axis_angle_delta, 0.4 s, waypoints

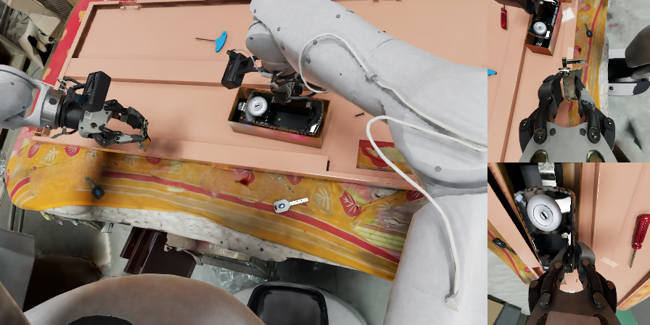R 528 -67 99, 7 12 -99, 98 -21 4, 12. L 403 218 197, 0 -77 -64, -100 0 0, 22. Camera 148 -198 732, 32 31 -90, 11 -95 -29

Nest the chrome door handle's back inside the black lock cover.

right position: -0.4 -0.2 -1.2; rotation: 0.76 -0.35 -0.55 0.3; gripper: 0.0
left position: 0.1 0.0 0.1; rotation: -0.09 -0.85 -0.53 0.1; gripper: 0.0
